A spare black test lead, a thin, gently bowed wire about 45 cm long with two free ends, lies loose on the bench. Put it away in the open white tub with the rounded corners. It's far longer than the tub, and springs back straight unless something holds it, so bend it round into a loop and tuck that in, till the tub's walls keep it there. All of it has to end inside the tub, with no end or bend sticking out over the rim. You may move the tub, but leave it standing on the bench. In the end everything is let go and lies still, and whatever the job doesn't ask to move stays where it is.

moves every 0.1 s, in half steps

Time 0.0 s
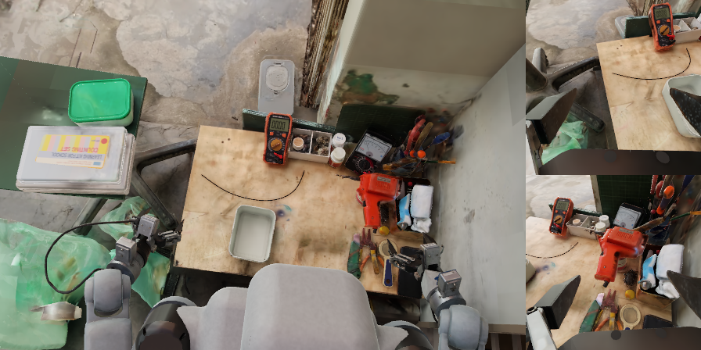C571 R598788308485558580598499519102e588739160 L433790324528559575594499466101e424744177

R483504524505498502488 L521518497498500501494
R463508547510496502488 L541534493496500502494
R452510561512494503491 L560542491495500498500e491486495
R468506540508494503500e528518522 L542524495e477478498
R467506538507494501487e534514524 L540526492496502500494
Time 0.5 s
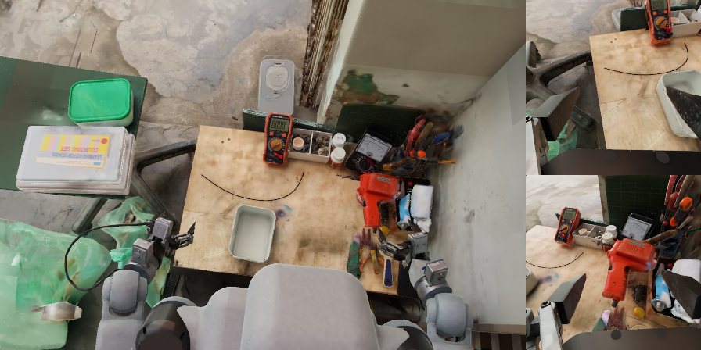C571 R591789318481552584597499523089e592745166 L440797322527562574594499467095e422742176

R460510546507494501487 L542532491494500501494
R446510555510492502491 L553538490491500500495
R467506538507496501500 L536522496e476494509
R466508534505494502487 L535520499496498500494e469492513
R457510545507492501487e525530539 L539530492492500502494
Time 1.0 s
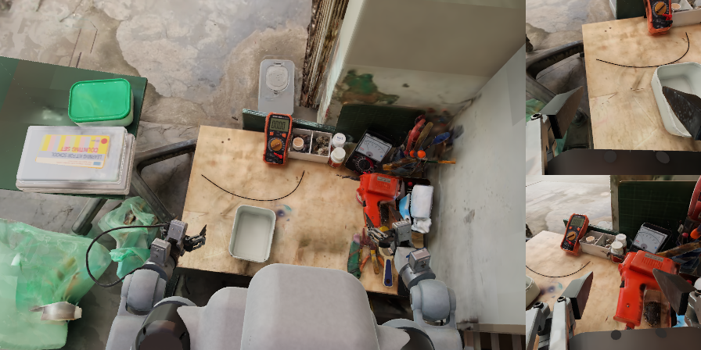C571 R581791328476546585596498527071e596752173 L449805321524567570595499468087e419743178

R448512554509492500491 L550534489491500500500
R466510534504494500500 L532518498
R462508532504492500487 L532516498493500499494e482510518
R454512542504492500487 L531522496490498503494e476514525
R442514550506490499491 L542526495490500503500
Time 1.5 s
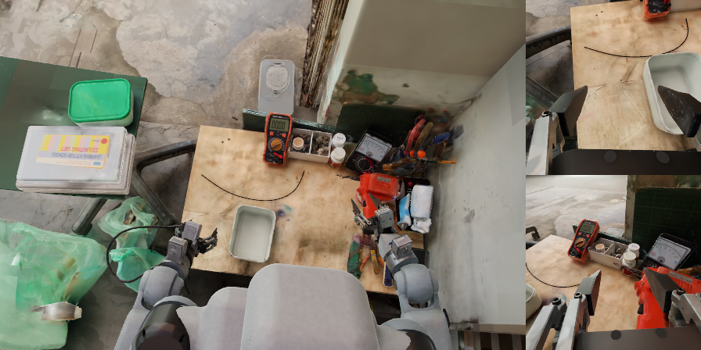C571 R570794339471542586594497534054e600760183 L457812319522573565595498470080e416746183

R464510531504494498500e516520537 L532516498
R463510529504492498487 L526514499493500499494
R451514537504488498487 L524522495489498501494e416494561
R440516547504486498491 L533526495488500503500
R461510530503492496500 L524518495493502503500
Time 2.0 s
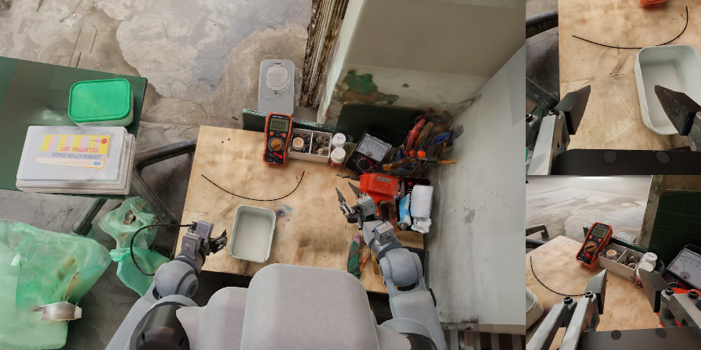C571 R559797347464540584591494541041e603767195 L463816318520577560596496472074e404748195

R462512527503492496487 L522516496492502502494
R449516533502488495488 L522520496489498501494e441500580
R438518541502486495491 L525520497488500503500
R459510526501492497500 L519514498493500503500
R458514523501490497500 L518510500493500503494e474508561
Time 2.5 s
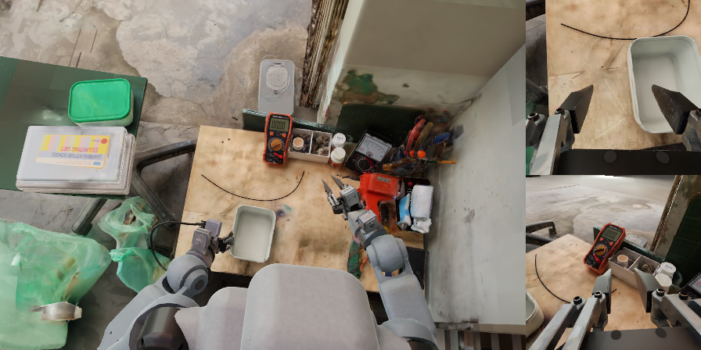C571 R547801354458541581587490549029e603772206 L468821317518583553596496474067e395750209

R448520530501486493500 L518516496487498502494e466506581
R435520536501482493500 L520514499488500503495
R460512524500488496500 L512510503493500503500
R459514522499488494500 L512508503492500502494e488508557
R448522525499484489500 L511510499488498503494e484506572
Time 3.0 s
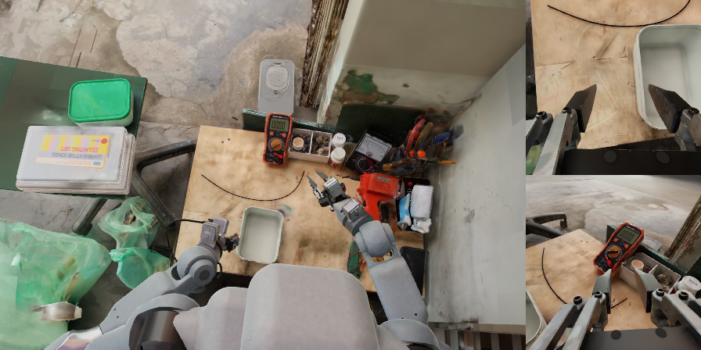C571 R535805360451543576579485560029e603775218 L472824316516588545597495476059e390752224

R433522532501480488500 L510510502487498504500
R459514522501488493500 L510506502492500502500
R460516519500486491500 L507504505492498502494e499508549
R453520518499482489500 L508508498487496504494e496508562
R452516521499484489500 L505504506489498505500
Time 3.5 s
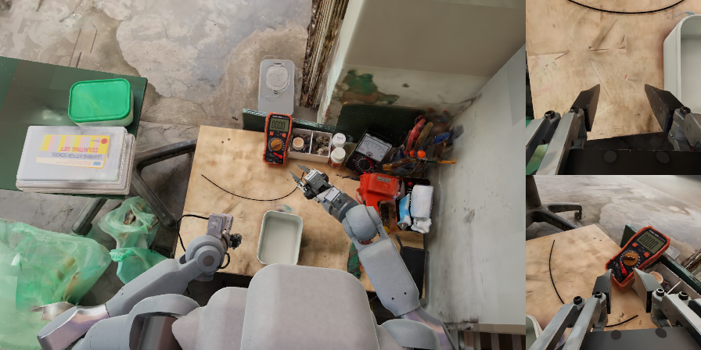C571 R523810365444548568568478570029e603777231 L474826315512593535598495479052e390755237

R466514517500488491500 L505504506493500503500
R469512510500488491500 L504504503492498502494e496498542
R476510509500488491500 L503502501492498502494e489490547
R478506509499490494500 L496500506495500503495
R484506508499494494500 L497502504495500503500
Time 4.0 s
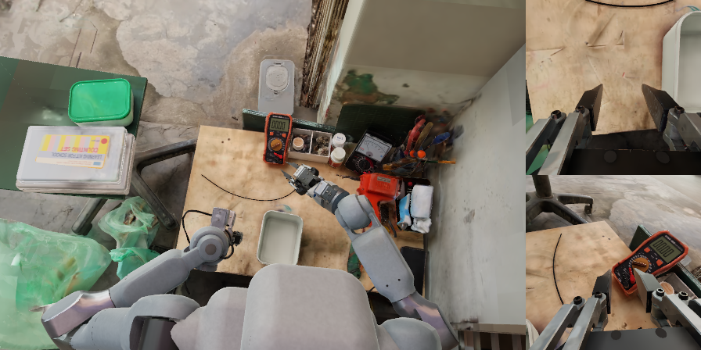C571 R516812368442552563559474576029e602777240 L475826315511595529598495480046e390755246

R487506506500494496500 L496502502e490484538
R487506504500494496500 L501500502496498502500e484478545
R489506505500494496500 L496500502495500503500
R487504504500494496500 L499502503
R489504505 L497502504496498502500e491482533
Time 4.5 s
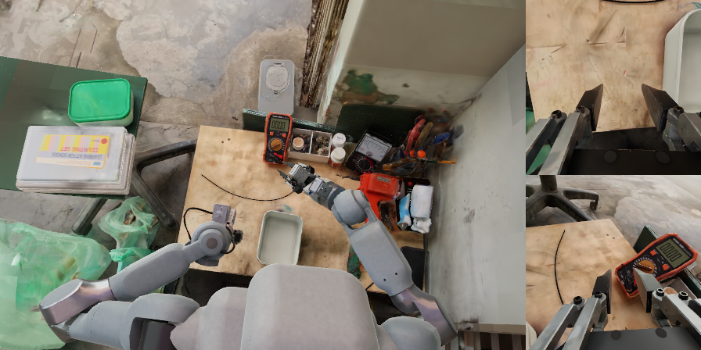C571 R513813368440554560554473579029e602777244 L475826315510596525598495482045e388753253

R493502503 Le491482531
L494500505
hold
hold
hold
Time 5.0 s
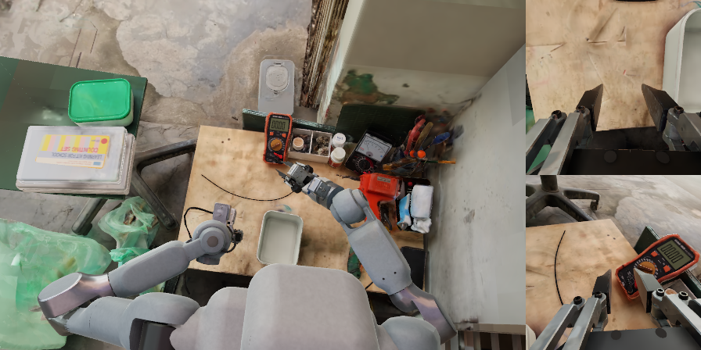C571 R512814369440554559554472579029e602777246 L475826315509597524598495482045e388752257

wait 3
R486508502498490492500 L530504497
R471514505498482486500 L559508494
R468510511499480485500 L577508489e548546539
R470512508499480485500 L572510492e545534547
R476514505498478483500 L573514494
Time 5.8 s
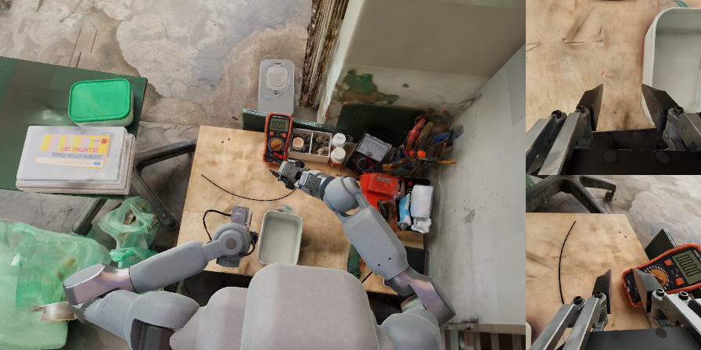C571 R506817370439562549538468587029e602774257 L488828314509597524598496483045e397760263

R479512503499480485500 L570514493
R481512502499478480500 L551530500e533518537
R481514498498474477500 L537546509e520502541
R488510499499472476500 L520560515
R496510497499472474500 L513564514
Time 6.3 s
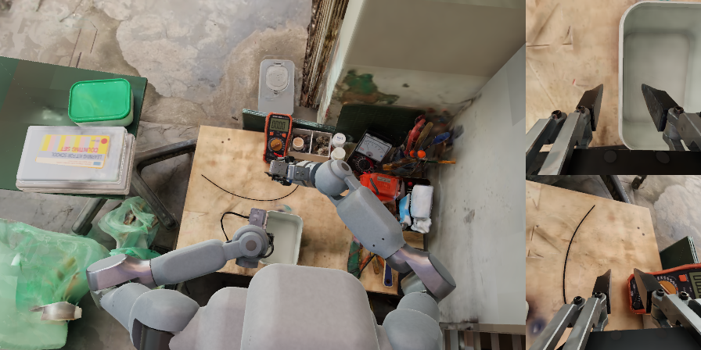C571 R502821369443574535511465593029e602769271 L499838315509596525598495482045e405765270

R499508498499484485500 L503540507500500500460
R497498504502494495500e493498508 L500516500498500501460e499494512
L503502496500502500466e497492512
R496500497 L501500502502502499485
hold
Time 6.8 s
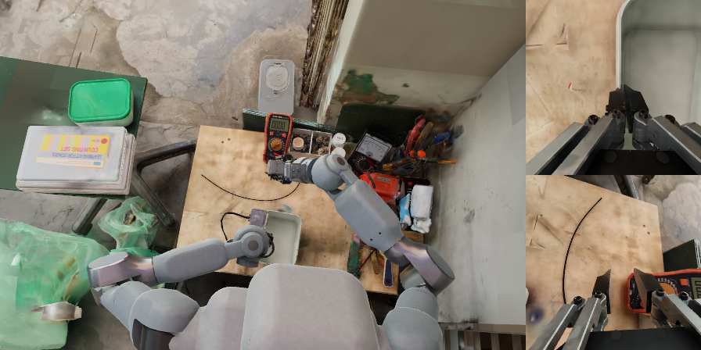C571 R502821369445577533505464593029e601766275 L499842316509597524598495482003e405765271

hold
hold
R505506493497488490500 L499482507500512500498
R508508489497478479500 L496464515500526500498
R518504496500474473500 L496468529502534499498e470446552
R519504493500472473500 L497484530502536499498e471442559
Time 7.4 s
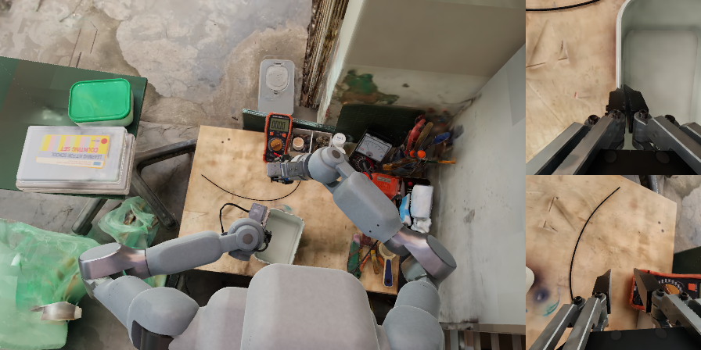C571 R504823366452585523486467593029e601762282 L499838318514597521593494464003e401758277

R527508491500474471500 L492496530501536502498
R531506491500474471500 L492500529501536502498
R538504491498472472500 L493498528503536501498e482424569
R540504492498472472500 L492500526503536501498e486398591
R546504493500474473500 L492498529504538503498
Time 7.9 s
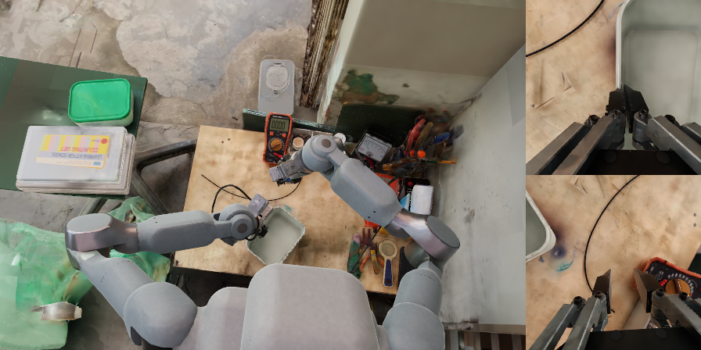C571 R513825363470595511456476587029e601752292 L499837323522596516576494435003e397741292

R547504491499474474500 L490500529502538504498
R549506492499472474500 L495500527502536504498e518406574
R549504496499472474500e504442540 L493500528502536504498
R549504496497470475500e503436543 L500500522501538502498
R555502503497470475500 L498500523502536504498
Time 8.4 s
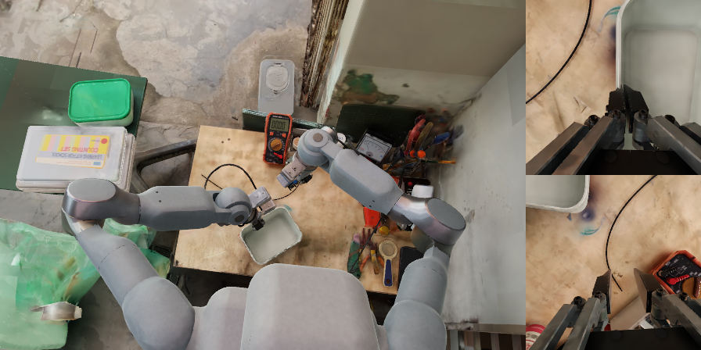C571 R525826360489599504432490572029e601741300 L499837328525596508550494414003e401722308

R550506502496470478500 L501500520503536501498e530442543
R542506504495468480500 L502500519503538501498
R525504506498482487500e494452529 L499500516502538504498
R510500506500496496500e501450524 L503498516501536502498
R509496505 L505500515500536500498e548444539
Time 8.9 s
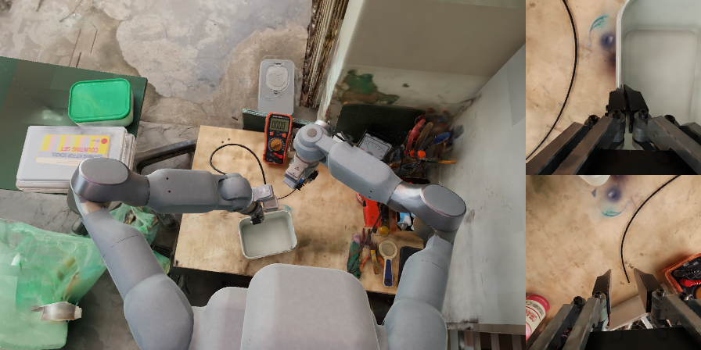C571 R531827360499600500420500560029e600733306 L501837330527596499518494402003e409711316

R506498504 L504500513501536502498e555440540
L501500515504536503498
Re500466513 L502500513503536501498
Re502458517 L503502507501536502498e550464525
R509498505 L505502506501536502498e552466526
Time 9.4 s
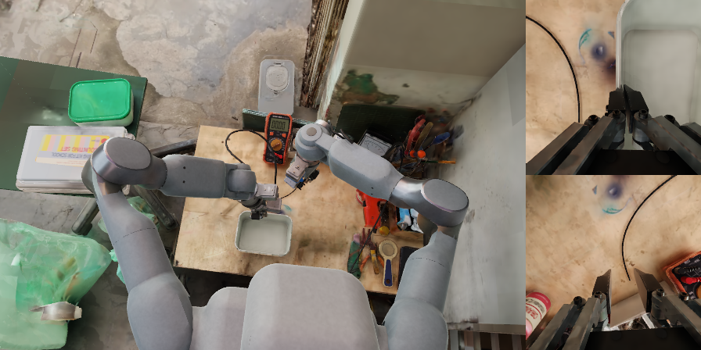C571 R532827361500600500420500560029e600728308 L503837331525596491485495401003e421701324

L503506507501538502498
L503512505501534502498
Re498466514 L501508506501520502498
Re496460515 L501508502500518500498
R504496505 L503508501502524499498
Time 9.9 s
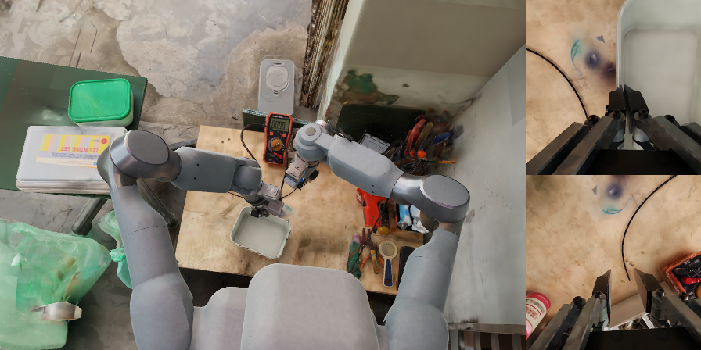C571 R532827361500600500420500560029e600724309 L504840331522596485461495408003e429699327

L503510501501524502498
L501510502501512502498
L500510504e500512500
Re495476509 L498508501500500500534
Re497478508 L500502500499500498534
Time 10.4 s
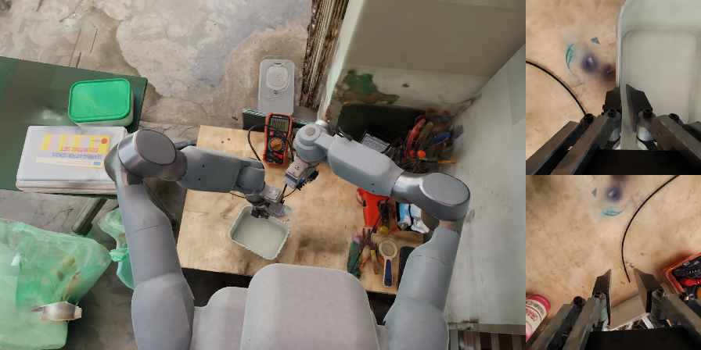C571 R531827360500600500420500560029e600722310 L505842331521597484453495412017e432700328

R504500503 L499498503500500500527
L498500501500500500510
hold
hold
hold
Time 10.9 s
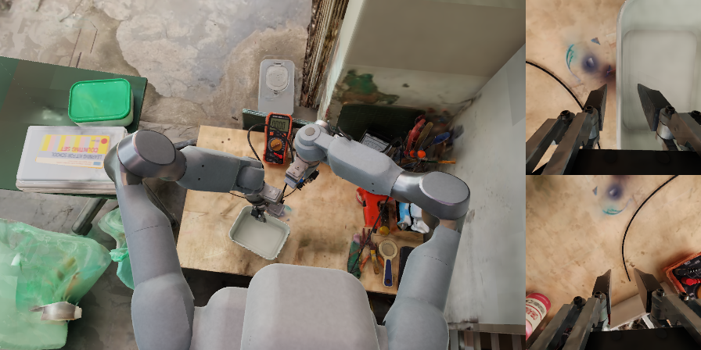C571 R531827360500600500420500560029e599721310 L505842331521596484453495412036e431700328

hold
hold
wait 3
R501506502 L492470506
R500512504502498499500 L486442511502500504500
R499516503 L485432514
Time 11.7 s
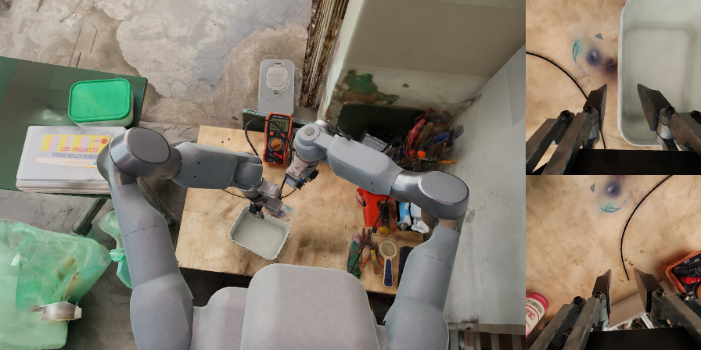C571 R531828361500600501420499560029e599721310 L503835333520597485454495412036e429695327

R499520498501498497500 L471450518504504505500
R500520500 L452464530505504506500e469472486
R500518500502498499500e489496505 L450474531506502508500e472480487
R501518502e492496506 L452488534506502508496
R504518503501498497500 L448498534506504508500
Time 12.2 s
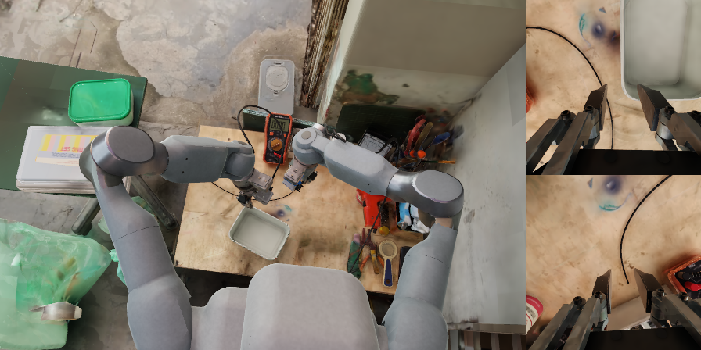C571 R531833362501600502419499559029e597722311 L492828341514599489451497413034e423689324

R499516503 L442506537504502509500
R500518500501498497500 L439506538504502509500
R500520500 L439504543506504508500e478502491
R500520500502498499500 L439504540506502508500e475506490
R500518500 L445506538505502506493
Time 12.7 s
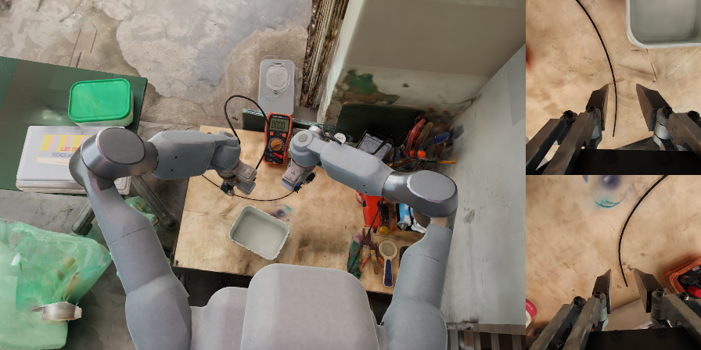C571 R530836363502600503419500558029e595723312 L477829351506600494448498414031e420688322

R502518499501498497500 L445506538505502506493
R500518500 L440506538506502508495
R500520500502498499500 L443514539507502510500
R502520499 L446520535504502509500
R503518496501498497500 L450524531504502509500e493520499
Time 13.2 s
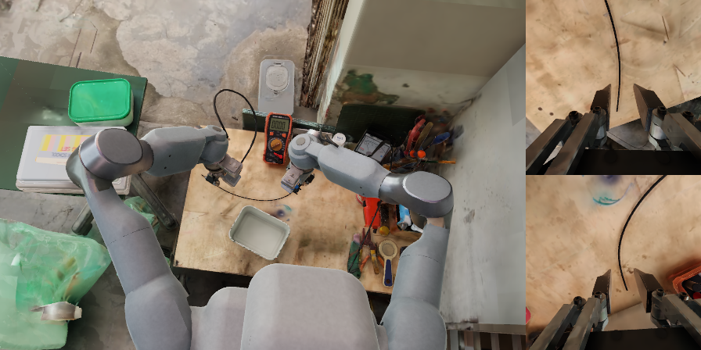C571 R530840363503600505418500557029e593725311 L463833360499600500446499416026e419689322

R502512499 L469516519503502505500e493516499
R499510498 L489522505501500502500
R502510499e502516495 L496530502504502503500
R501510497e503518492 L499534498
R500510496500498500500 L498528496500502504500
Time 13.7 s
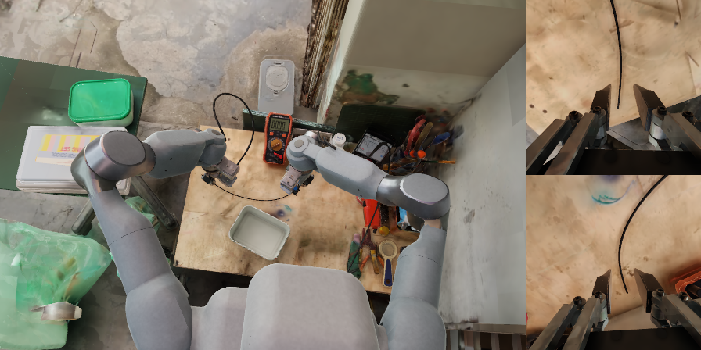C571 R530842363504600505418500557029e593728311 L460839362497600502445500416026e419693323

R502508499 L498522501
R502506499 L500518500502502504500
R501506497 L497516499
R501506497 L499514498
R501506497 L499514498
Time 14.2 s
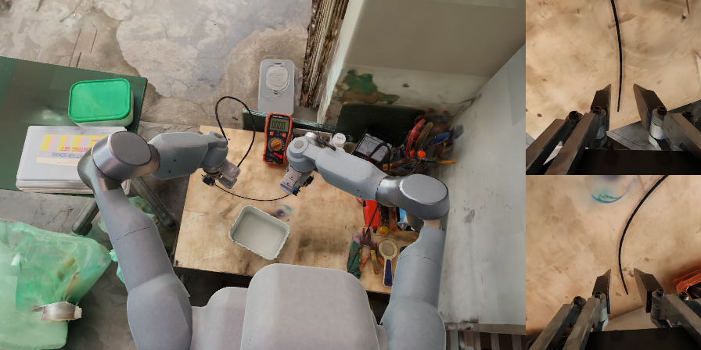C571 R530843363504600506418500557029e592728311 L459842363495600503445499417026e421696324

R501506497 L502514499501502502500
R499504498 L502510499
L502506499e497508499
Le495506498
hold
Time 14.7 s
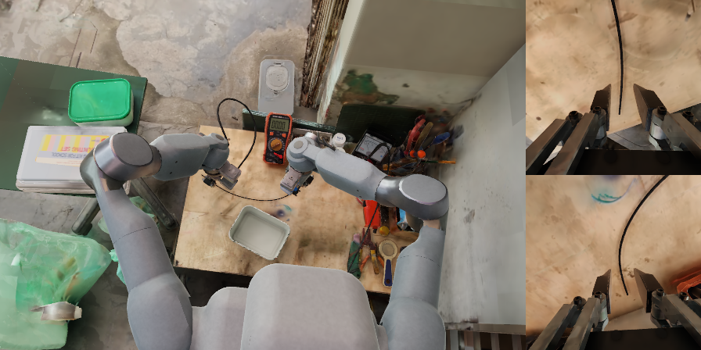C571 R530844363504600506417500556029e592729311 L460844363494600503444500417026e421698324

hold
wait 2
R502514499 L499512498
R501524497 L499524498
R502528495 L499526498
R500522496 L502522499
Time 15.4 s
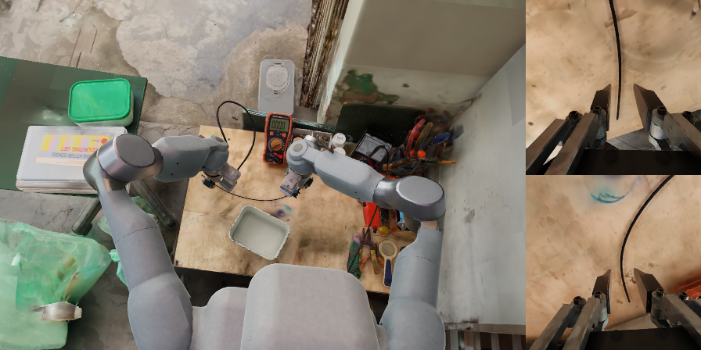C571 R531848362504600506417500556029e591731310 L459848362494600503445499417026e422700324

R499518498 L503516501
R500516500 L504514500
R500512500e501518493 L505510502
R502510499e501518493 L505512502
R498512496 L505512502
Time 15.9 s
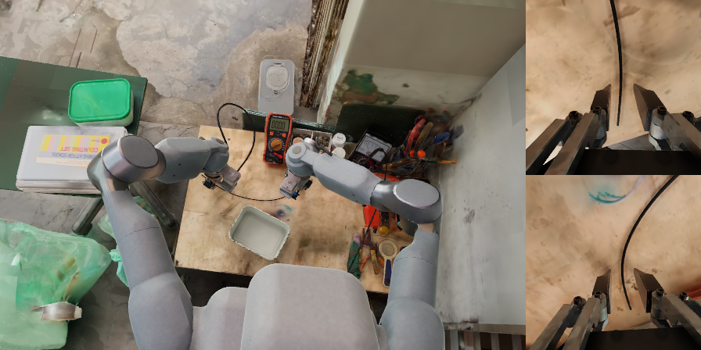C571 R530851362504600506417500556029e590734309 L459851362494600503445499417026e423703325

R502512499 L504512500
R501506502 L504506500
R500506500 L504502500
R501506497 L504502500
R501506497 L504502500
R501506497 L504502500
R501506497
R501506497
R501506497
R501506497
R501506497
R501506497
R501506497
R501506497
R501506497 L502504499
R501504497 L502504499
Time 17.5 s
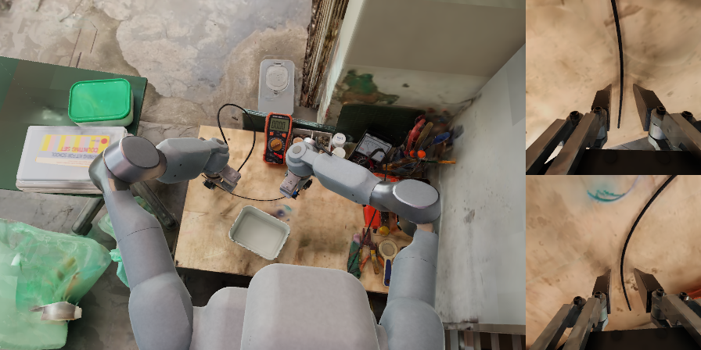C571 R530852363504600506417500556029e590734309 L459852363494600503445499417025e423704325

R501504497500502500471 L504504498500502500475
R501504497500502500471 L504504498500502500475
R501504497500500500482 L502504499500502500484
L500500500
hold
hold
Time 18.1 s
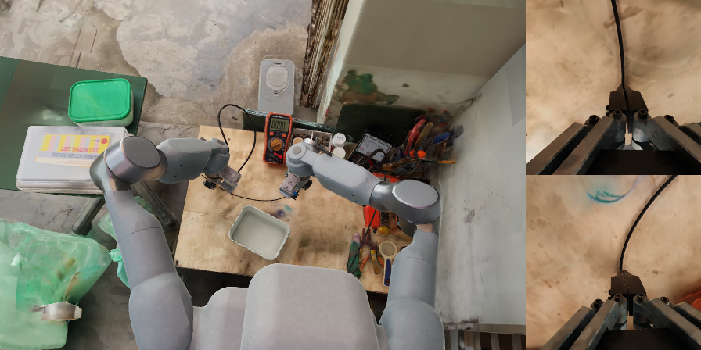C571 R530852362504600506417500556002e591734309 L459852362494600503444499417002e423703325

R502454499 L500454500
R502408499 L500408500
R493398508504488503499 L507402505502514499499
R484418508504476503499 L512426501504528498499e472448484
R489446487501474502499 L512452488502534499499e478466486
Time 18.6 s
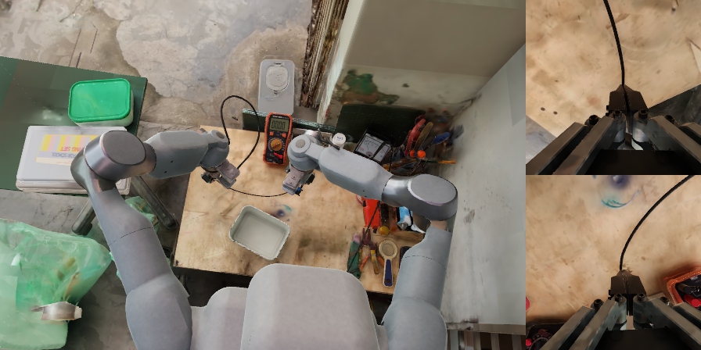C571 R530836361503600506412500548002e596726310 L460836363494600506433500426002e419691322

R491458482503478501499e522478496 L515462486499536498499
R495470476503478501499 L518470487499538498499
R489474472501478502499 L514478489502538499499
R491482476501478502499 L517488485502538499499
R491488476501478502499 L517492485500538500499
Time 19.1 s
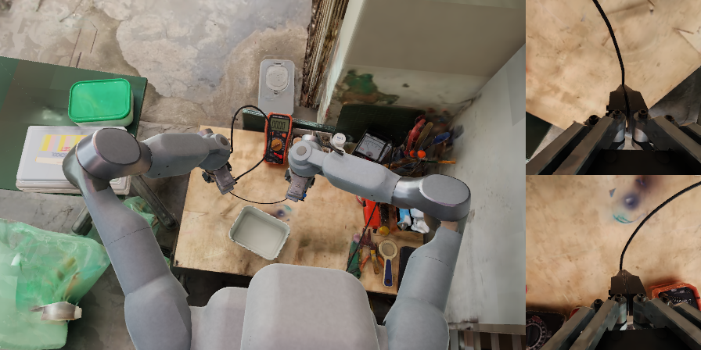C571 R528830355500600508405498530002e601722309 L464831360498600508412502452002e418686321

R491494476503480501499 L517496485500538500499
R491494478503480501499 L518498487502536499498e495500498
R491496476501478502499 L517498485499536498498e492502497
R491494478503478501499 L519500484499536498498
R490494478503478501499 L520500486501536497498
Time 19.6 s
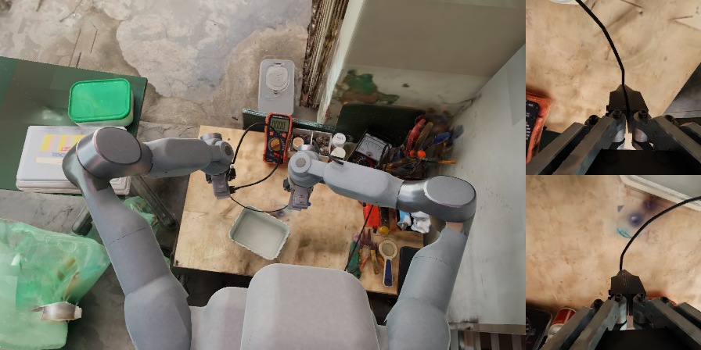C571 R526830349498600509401497511002e603721308 L468830358501600509401503484002e419685321

R489494477501478502499 L520498481501538497498
R490496478503480501499 L518498482502538499498
R490496480503480501499 L519498484502538499498
R489496477501478502499 L519498484502538499498e497500499
R490494480503478501499 L517498485502536499498e495502498
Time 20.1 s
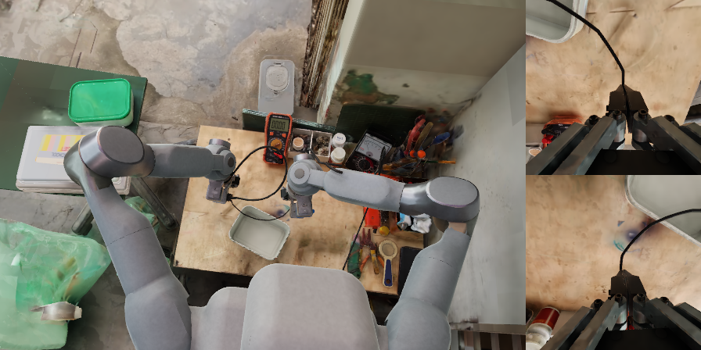C571 R523830344495599510400495492002e605720308 L472830354505599510402503520002e420683322

R490496480503480501499 L522500481501536497498
R488496479503480501499 L522500481501536497498
R490496480503480501499 L519500480499536498498
R489494481504478503499 L520498481501538497499
R490496483502478504499 L519498484501538497498
